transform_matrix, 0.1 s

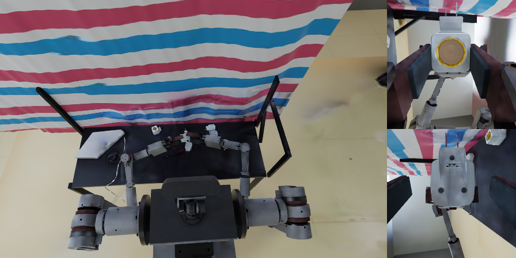R 448 0 225, 34 92 -20, -1 -21 -98, 78. L 444 37 215, 26 -95 19, 0 19 98, 37. Camera -92 0 1314, 48 -3 -88, -6 -100 0
right matrix: 0.940 -0.009 0.340 0.448 -0.334 -0.208 0.919 0.000 0.062 -0.978 -0.199 0.225; gripper: 0.078
left matrix: 0.967 -0.001 0.256 0.444 0.251 0.193 -0.949 0.037 -0.049 0.981 0.186 0.215; gripper: 0.037

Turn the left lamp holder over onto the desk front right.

right matrix: 0.940 0.002 0.341 0.449 -0.333 -0.215 0.918 0.002 0.076 -0.977 -0.201 0.226
left matrix: 0.967 0.000 0.256 0.444 0.251 0.193 -0.949 0.037 -0.049 0.981 0.186 0.215; gripper: 0.000
